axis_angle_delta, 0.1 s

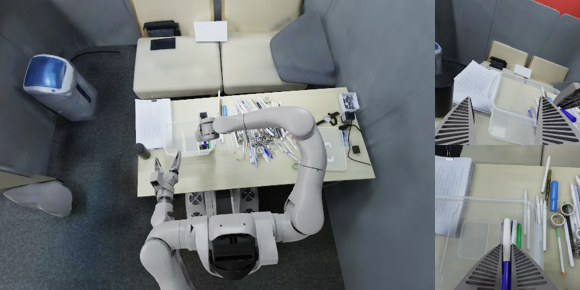R 471 92 159, 28 12 -95, 15 -99 -8, 14. L 354 272 207, 93 3 -37, 15 -94 31, 119. Camera 33 34 1272, 32 -1 -95, -6 -100 -1

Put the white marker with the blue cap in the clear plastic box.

right position: 0.2 0.2 -2.8; rotation: -0.21 0.97 -0.16 2.5; gripper: 0.7
left gripper: 11.9
